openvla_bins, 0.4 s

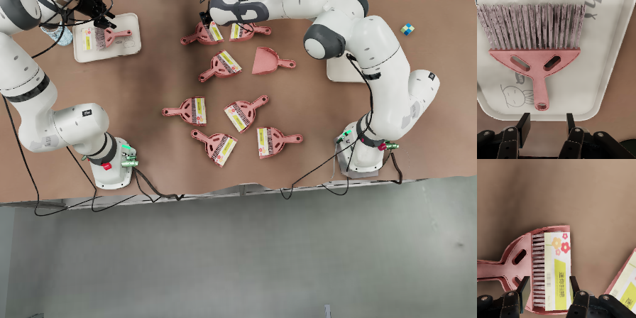R -114 -613 1261, -20 12 97, 90 -37 23, 51. L -566 -619 1245, 47 8 88, -21 -96 19, 48. Camera 1161, -1 -22 -98

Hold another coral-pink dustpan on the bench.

129 128 127 128 128 128 146 128 126 118 128 128 128 138
